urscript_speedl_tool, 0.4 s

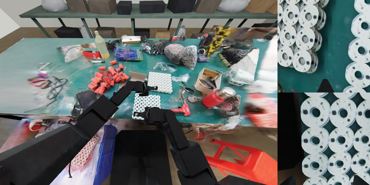R 61 557 131, -15 97 19, 9 -18 98, 56. L 69 545 334, 43 83 36, 1 40 -92, 0. Base. Camera 598, 0 86 50, 100 0 0

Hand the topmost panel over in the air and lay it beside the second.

speedl(in_tool([0.003, 0.001, 0.003, 0.00, 0.00, 0.01]), a=5) # right
rq_move(107) # right
speedl(in_tool([-0.006, -0.006, 0.002, 0.00, -0.01, -0.02]), a=5) # left
rq_move(255) # left
set_base([0.000, 0.000, 0.000])
